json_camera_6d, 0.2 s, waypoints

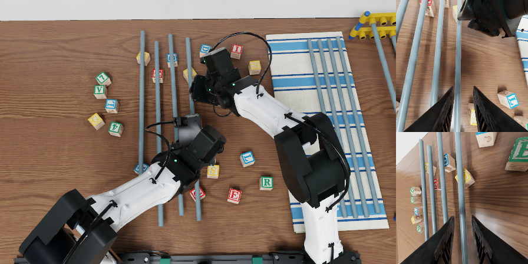R -4 -115 961, -46 -9 88, 87 14 47, 31. L -5 29 888, 10 -29 95, 98 -12 -13, 31. Camera 925, 0 -35 -94
{"right": {"position": [-0.004, -0.115, 0.961], "rotation": [0.165, -0.986, -0.018, 0.871, 0.137, 0.472], "gripper": 0.031}, "left": {"position": [-0.005, 0.029, 0.888], "rotation": [-0.148, -0.951, -0.270, 0.984, -0.116, -0.133], "gripper": 0.031}}

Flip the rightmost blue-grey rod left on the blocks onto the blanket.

{"right": {"position": [-0.011, -0.115, 0.976], "rotation": [0.166, -0.986, -0.014, 0.870, 0.140, 0.472], "gripper": 0.031}, "left": {"position": [-0.012, 0.034, 0.914], "rotation": [-0.121, -0.962, -0.244, 0.990, -0.101, -0.096], "gripper": 0.031}}
